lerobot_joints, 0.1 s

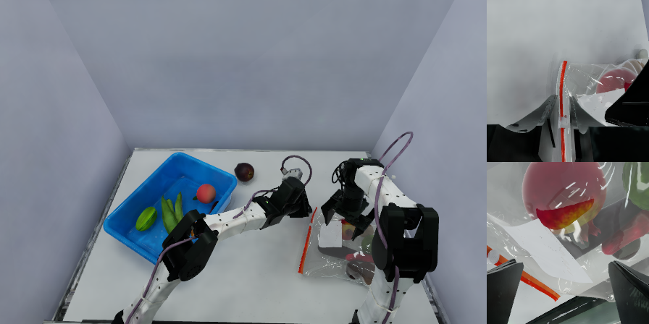R joints -2 111 89 -74 8 43, 311 -316 94, -12 -14 -98, -70 -69 19, 88. L joints -52 137 109 -4 -3 -45, 389 -215 85, 55 -63 -55, -30 -76 58, 14. Camera -81 -7 864, 66 2 -75, 2 -100 -1
{"right_j1.pos": -1.6, "right_j2.pos": 111.0, "right_j3.pos": 88.8, "right_j4.pos": -74.2, "right_j5.pos": 8.3, "right_j6.pos": 43.5, "right_grip.pos": 96, "left_j1.pos": -52.2, "left_j2.pos": 137.1, "left_j3.pos": 108.6, "left_j4.pos": -4.4, "left_j5.pos": -2.6, "left_j6.pos": -44.6, "left_grip.pos": 16}

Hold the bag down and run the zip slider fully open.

{"right_j1.pos": -5.7, "right_j2.pos": 104.7, "right_j3.pos": 85.0, "right_j4.pos": -76.6, "right_j5.pos": 9.0, "right_j6.pos": 40.6, "right_grip.pos": 96, "left_j1.pos": -52.5, "left_j2.pos": 137.9, "left_j3.pos": 109.4, "left_j4.pos": -5.9, "left_j5.pos": -2.4, "left_j6.pos": -44.6, "left_grip.pos": 15}
